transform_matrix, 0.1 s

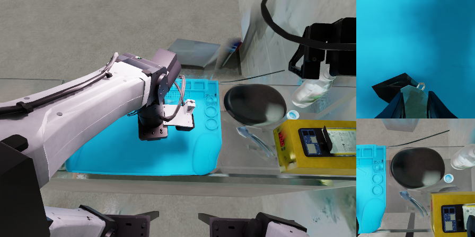R 275 -225 303, 46 1 -89, -1 -100 -2, 98. L 252 72 50, 0 1 -100, -99 -13 0, 23. Camera 64 5 550, 41 1 -91, 3 -100 0
right matrix: 0.887 -0.014 0.462 0.275 -0.022 -1.000 0.013 -0.225 0.461 -0.021 -0.887 0.303; gripper: 0.098
left matrix: 0.131 -0.991 0.000 0.252 -0.991 -0.131 0.011 0.072 -0.011 -0.001 -1.000 0.050; gripper: 0.023

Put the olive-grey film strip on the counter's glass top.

left matrix: 0.152 -0.988 -0.001 0.252 -0.988 -0.152 0.011 0.088 -0.011 -0.001 -1.000 0.049; gripper: 0.018
